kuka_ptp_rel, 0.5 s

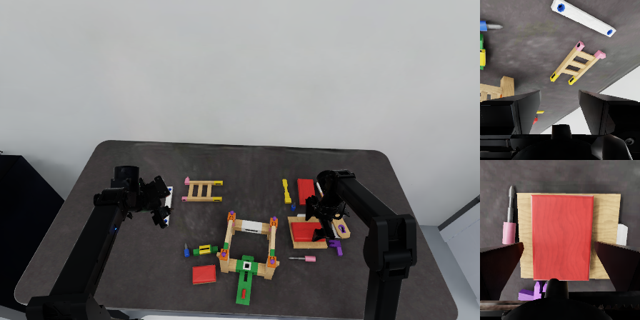R joints 8 121 96 -73 -16 95, 360 -207 52, -20 26 -95, 98 6 -20, 86. L joints 7 83 72 -49 23 59, 363 281 179, 48 -33 -81, 79 57 24, 46. Camera -55 41 886, 66 1 -75, 4 -100 2

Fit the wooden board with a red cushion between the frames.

R: PTP_REL {A1 0.52, A2 0.23, A3 -2.07, A4 1.99, A5 -0.08, A6 0.24}
R: GRIP(46.5)
L: GRIP(47.3)
